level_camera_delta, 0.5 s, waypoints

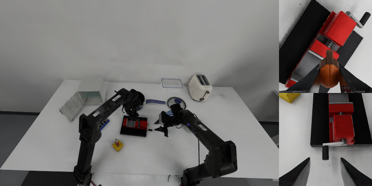R 135 721 360, -70 72 6, 10 2 99, 41. L -11 708 410, 29 95 -10, 47 -23 -85, 23. Camera 824, 2 73 68, 100 -3 0

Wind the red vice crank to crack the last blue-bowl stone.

R500500500500500500499 L479518503514540518489
